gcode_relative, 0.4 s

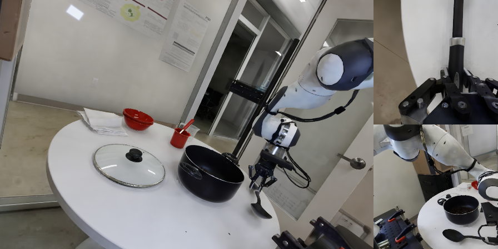R 484 -385 18, -17 19 -97, 81 58 -2, 28. Camera 142 458 369, 72 -65 -24, -53 -75 40

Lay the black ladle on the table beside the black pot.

G91 G1 X-0.1 Y0.4 Z-0.3 A0.0 B0.0 C0.0 S0.3
